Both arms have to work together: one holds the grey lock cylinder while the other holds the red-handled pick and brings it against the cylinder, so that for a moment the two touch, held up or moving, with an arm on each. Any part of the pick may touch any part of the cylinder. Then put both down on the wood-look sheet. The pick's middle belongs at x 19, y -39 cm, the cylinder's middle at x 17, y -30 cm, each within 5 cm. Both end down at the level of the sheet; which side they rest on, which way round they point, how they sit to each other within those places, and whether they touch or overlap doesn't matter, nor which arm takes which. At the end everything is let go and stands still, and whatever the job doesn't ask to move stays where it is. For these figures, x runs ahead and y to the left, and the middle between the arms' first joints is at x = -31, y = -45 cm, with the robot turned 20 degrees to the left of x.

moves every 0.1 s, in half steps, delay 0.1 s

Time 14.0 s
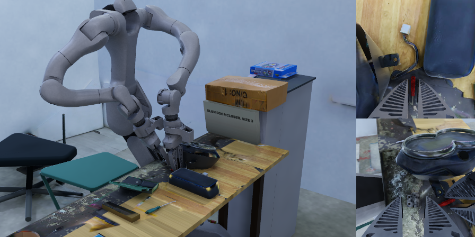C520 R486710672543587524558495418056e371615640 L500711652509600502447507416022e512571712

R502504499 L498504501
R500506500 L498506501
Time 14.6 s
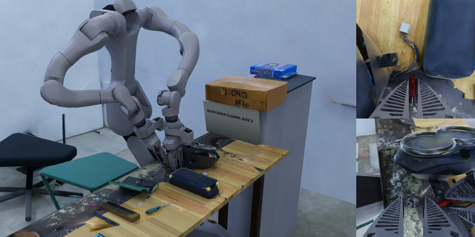C520 R486711672543587523557494418050e372616640 L499712652509600502446507416018e511572712

R499498504
R499498504
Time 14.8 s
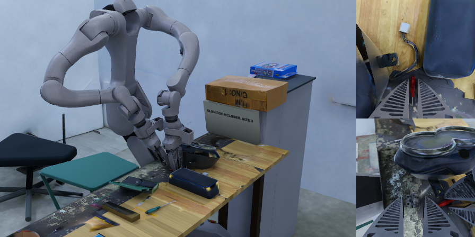C520 R486711672543587524557494418050e372616640 L499712652509600502446507416018e511572712

R499498503500500500460 L500500500500502500483
R499500503500500500460 L500500500498502501483
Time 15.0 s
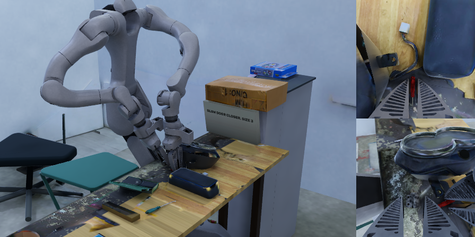C520 R486710672543587524557494418032e372616640 L499712652509600502446507416009e511572712

R500502500500500500468 L501500502500500500492
R499502498500500500468 L501500502500500500492
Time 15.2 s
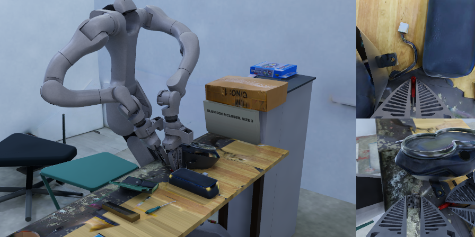C520 R486710673543587524557494418032e371616640 L499712652509600501445506417009e511572712

R499500498500500500468 L501500502500498500492
hold
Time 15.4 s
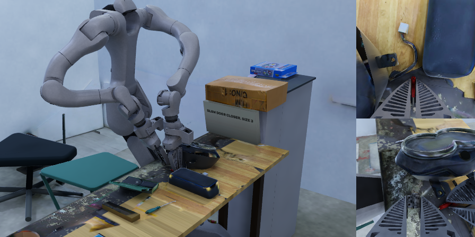C520 R486710673543587524557494418032e371616641 L499712652509600501445506417009e511572712

hold
hold
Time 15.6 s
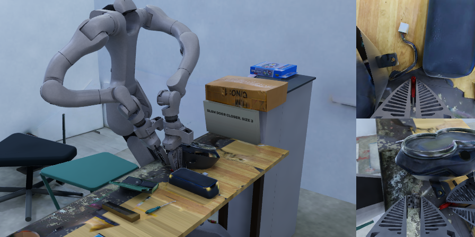C520 R486710673543587524557494418032e371616641 L499712652509600501445506416009e511572713

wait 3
R497484497504504499490 L500478500
R492466495505506496490 L500458500
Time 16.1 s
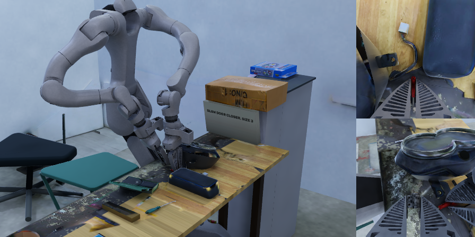C520 R486709671544587523556494417032e370615641 L499711652509600502445506416009e512571713

R489458506506506493490 L504446494
R488458507508506493490 L506446493
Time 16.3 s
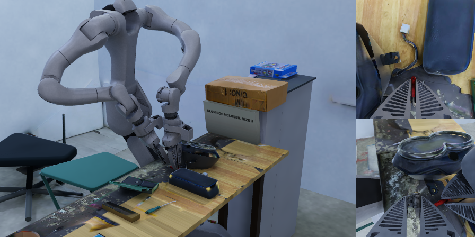C520 R486705670546586524554494416032e367612642 L498706652508600502446506416009e513567713

R491458503508508493490 L512444491497502497492
R491458503508508493490 L514444493
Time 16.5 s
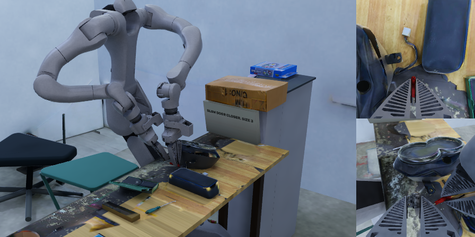C520 R485701669549584524552495415032e363610643 L499701652509600501445506417009e515563713

R499458498508512493490 L521448494496502495492
R504460494509516490490 L529450492493502494492
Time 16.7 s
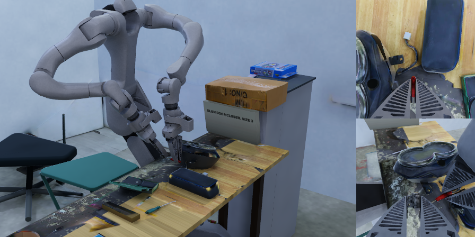C520 R485697668552582524548495412032e360607646 L500696652510599500444506417009e516558714

R515466488509522488490 L534454494492502495492
R520472484509524488490 L540456494489504493492
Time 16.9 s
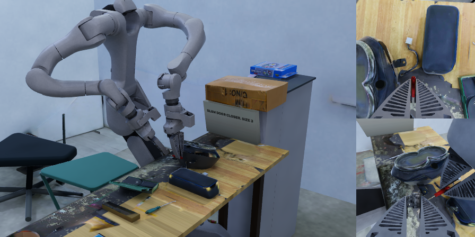C520 R486694667557579522541496409032e357606651 L503692652512599498444505417009e518554716

R520476486507522491490 L535464491489504493492
R517480489505518492490 L529472492490504495492
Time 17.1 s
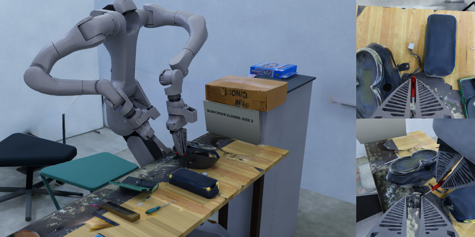C520 R488691665561577519534497406032e356605656 L506688652514599495442503418009e520551718

R517482489505514492490 L524476491492502496492
R516484490504512494490 L523480494495502498492
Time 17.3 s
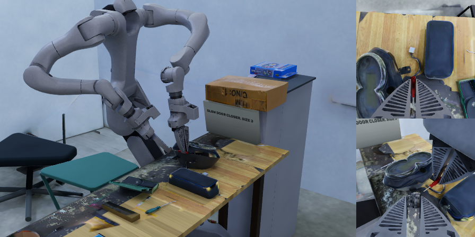C520 R490689664564575518529497404032e355604659 L509687652515599492442502419009e522550720

R512488491504512494490 L521482492494502496492
R512488493504512494490 L517482494494504496492
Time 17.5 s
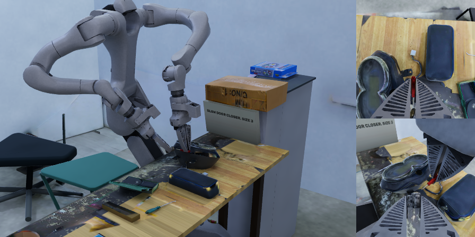C520 R491688663566573516525498403032e355604661 L511685651516598491441502419009e523548721

R512490491502510495490 L517484494495502498492
R510490492503508497490 L517484494495502498492e499474504
